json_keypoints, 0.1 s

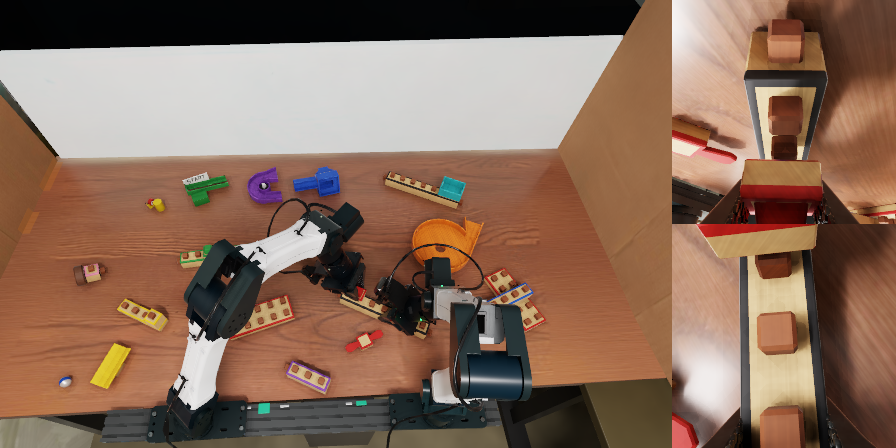R 224 -168 20, 25 58 -78, 89 -45 -5, 32. L 260 -99 70, -22 -42 -88, 89 -46 -1, 31. Camera -150 -30 964, 56 -2 -83, -4 -100 0
{"right": {"points": [193.6, -237.3, 112.9, 200.8, -156.5, 20.8, 246.6, -179.9, 18.2]}, "left": {"points": [287.2, -48.7, 175.5, 282.9, -110.7, 69.7, 237.8, -87.3, 70.0]}}

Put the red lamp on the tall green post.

{"right": {"points": [191.0, -238.6, 110.6, 214.7, -163.8, 19.3, 232.6, -172.8, 18.8]}, "left": {"points": [307.3, -20.6, 204.2, 294.0, -78.4, 99.4, 276.1, -69.5, 98.7]}}
